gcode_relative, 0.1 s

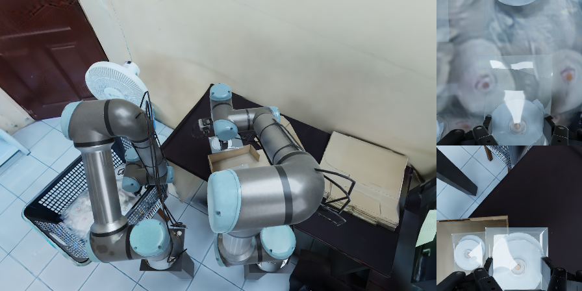R 428 -20 140, -1 0 -100, 97 23 -1, 67. L 332 402 -196, -16 7 -99, 84 -52 -17, 68. Camera -181 -35 1064, 54 3 -84, 2 -100 -2

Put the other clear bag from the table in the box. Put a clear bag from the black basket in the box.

T1 G91 G1 X-14.6 Y-7.6 Z-15.0 A0.0 B0.0 C0.3 S27.1
T2 G91 G1 X1.5 Y-0.9 Z10.9 A0.0 B0.0 C0.0 S27.9
